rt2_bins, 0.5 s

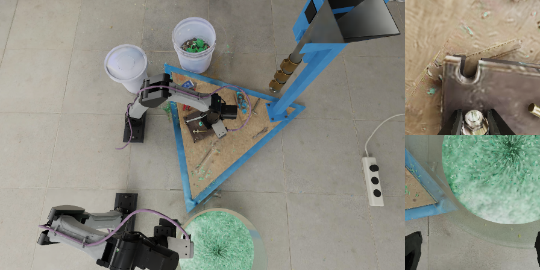R 274 -273 297, 45 2 -89, 2 -100 -1, 90. L 393 222 34, 1 -1 -100, -81 -59 0, 18. Camera 353 -134 1111, -1 27 -96, 100 3 0

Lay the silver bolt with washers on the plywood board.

0 128 128 128 128 128 128 0 154 139 173 124 98 158 255
